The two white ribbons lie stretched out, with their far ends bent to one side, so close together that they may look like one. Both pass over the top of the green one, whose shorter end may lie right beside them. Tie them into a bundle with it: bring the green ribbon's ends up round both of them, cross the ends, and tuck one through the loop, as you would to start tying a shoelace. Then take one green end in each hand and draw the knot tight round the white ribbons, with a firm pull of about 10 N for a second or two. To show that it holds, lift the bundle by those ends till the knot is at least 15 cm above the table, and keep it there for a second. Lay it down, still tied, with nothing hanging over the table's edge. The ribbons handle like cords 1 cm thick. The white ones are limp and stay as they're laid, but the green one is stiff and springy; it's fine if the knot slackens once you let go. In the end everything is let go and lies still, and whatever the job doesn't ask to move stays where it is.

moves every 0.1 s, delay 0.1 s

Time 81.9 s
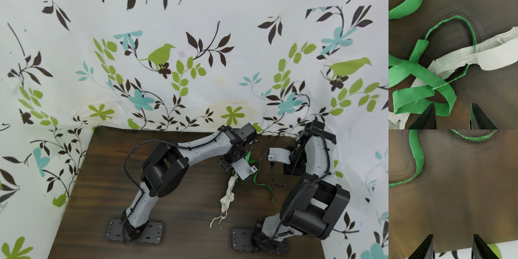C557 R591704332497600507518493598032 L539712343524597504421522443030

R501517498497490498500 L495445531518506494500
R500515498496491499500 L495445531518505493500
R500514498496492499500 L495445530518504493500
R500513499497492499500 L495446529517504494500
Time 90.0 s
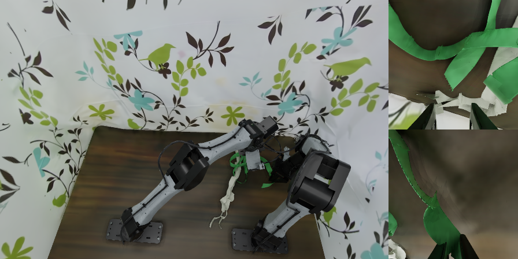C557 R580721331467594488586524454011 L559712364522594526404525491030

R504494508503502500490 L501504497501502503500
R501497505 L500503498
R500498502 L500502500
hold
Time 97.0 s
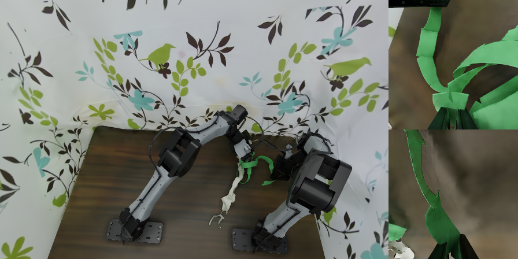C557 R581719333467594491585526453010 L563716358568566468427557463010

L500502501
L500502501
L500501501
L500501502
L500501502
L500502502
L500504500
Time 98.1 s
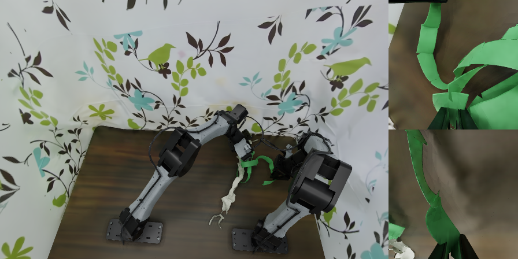C557 R581718334467594492585526453010 L562716359567568471426557464010

R510504509498505502490 L502513500519500514492
R510507507496506503490 L502511498521501514492
R510507508496506503490 L501509500522500514492
R510506509496506503490 L499510501522500515492
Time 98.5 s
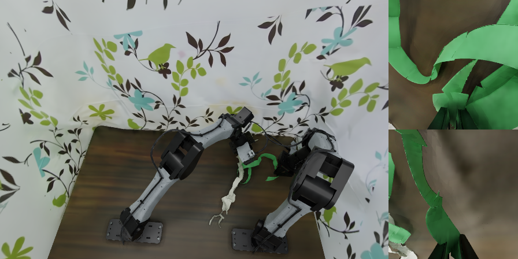C557 R585717338468594494583525450010 L563720361558580484420553473010

R509506508496506504490 L497513502522499515492
R509507508497506504490 L497514502522500515492
R509507509497506504490 L497513502522499516492
R508507509497506504490 L500510502520500514492
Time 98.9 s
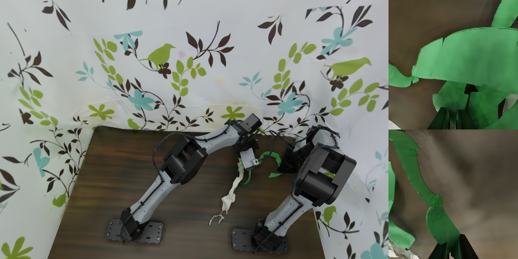C557 R590717341467594494580525446010 L563723362547588502413547484010

R508507510497506504490 L504508502519501512492
R506507509497506504490 L509508500516502510492
R505507508497506504490 L513508499514502508492
R502507505498505504490 L513508500511502505492
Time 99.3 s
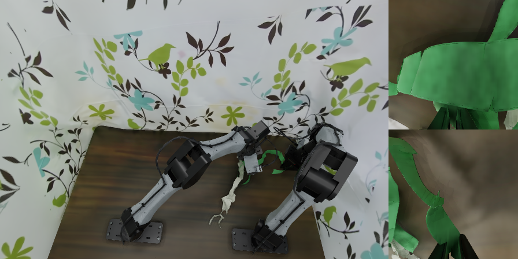C557 R593717344467594494578524442010 L565723362539590517409541492010

R500508503498504504490 L510515498507502505492
R498508501498503505490 L508520498504502505492
R498508501498502505490 L509519497503502504492
R497508500498502505490 L510518495503503504492
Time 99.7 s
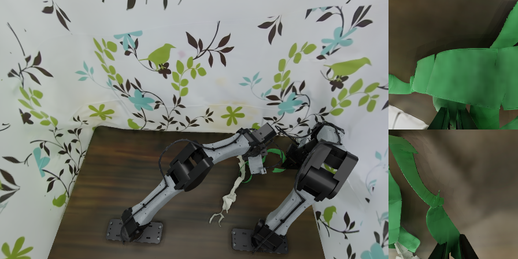C557 R594717345466594494577524441010 L569721362539589523409541496010

R497507500499502504490 L510517494502503504492
R497506500499501503490 L510517493502503504492
R498504500 L506518494501502504492
R498503500 L503519494501502504492
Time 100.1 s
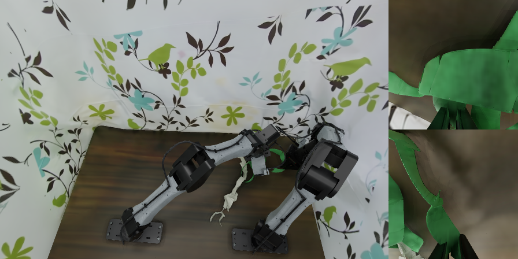C557 R594718345464593494575525439010 L572721362540588525409541499010

L501519495500502504492
L501519495500502504492
L501519495500502504492
L501519495500501504492
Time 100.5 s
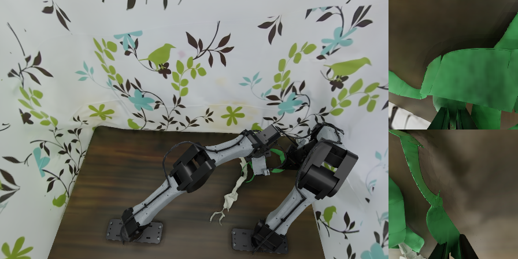C557 R593718345463593494575526439010 L573721362539588525409541499010

L500516495500501504492
L500510496
L500503499
hold
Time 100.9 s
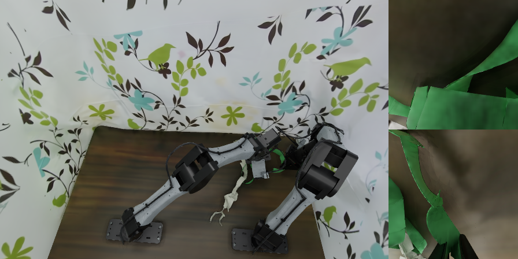C557 R593718345463593494575526439010 L573726360537590524407538501010

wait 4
L500499492497500497492
L501498485494501494492
L500497481489501491492
L499494477485502489492
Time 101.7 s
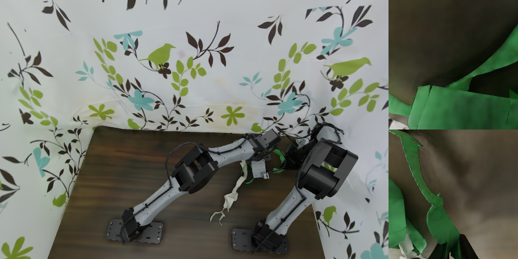C557 R593718345463593494575526439010 L573726360539589524408540501010

L499491477481502487492
L499488479479502485492
L498485483477502483492
L498482485477502482492
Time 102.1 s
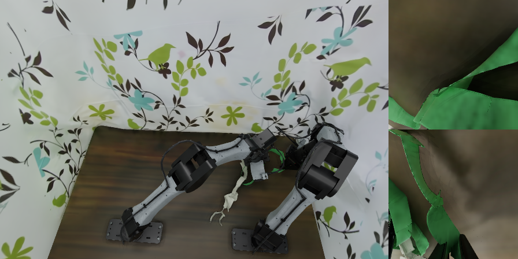C557 R593718345463593494575526439010 L574726355548587511413548497010

L499478486476503482492
L499474486476503482492
L500470488476503482492
L500469489476503482492
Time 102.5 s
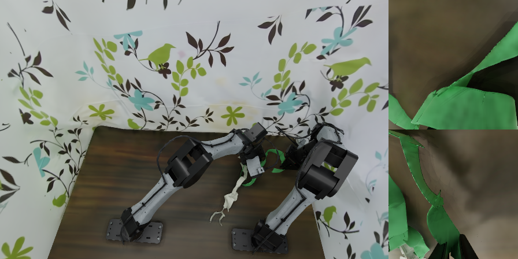C557 R593718345463593494575526439010 L573726353559581492419557486010

L501467490477503481492
L501467491477503481492
L501473492482503486492
L500480492487502491492
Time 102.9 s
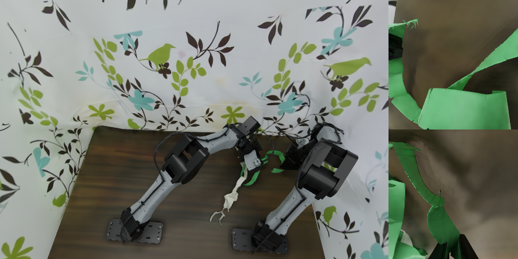C557 R593718345463593494575526439010 L573721352569568476427564475010

L501484493492502494492
L501487495494501495492
L501488497495501496492
L500489498496500496492
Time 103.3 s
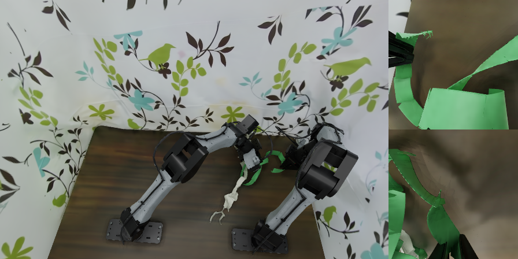C557 R593718345463593494575526439010 L574719351571564471429565472010

L500490499497500497492
L499492500
L500493501
L500494501
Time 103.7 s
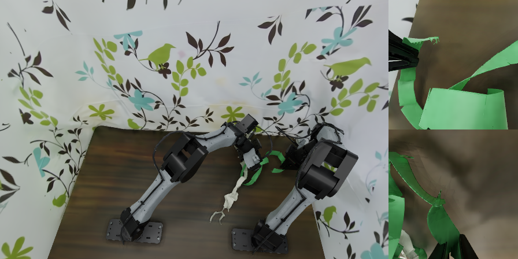C557 R593718345463593493575526439010 L574718350572562468431565470010

L500495501
L500495501
L500495501
L500496501
L500496501
L500496501
L500496501
L500496501
L500498500
